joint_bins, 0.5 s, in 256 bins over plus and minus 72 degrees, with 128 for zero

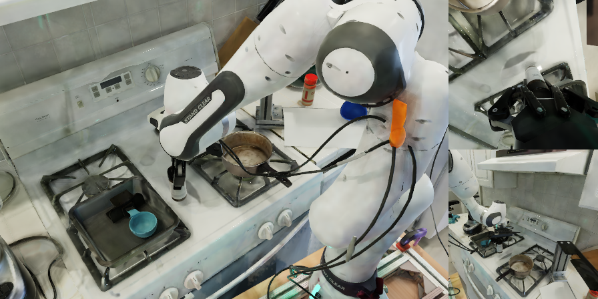R joints -5 -1 31 -146 10 151 -48, 427 223 84, 6 12 -99, -92 39 0, 45. Camera -271 481 884, 63 -37 -68, -51 -86 0

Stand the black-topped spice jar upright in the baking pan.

127 128 128 128 128 128 128 13
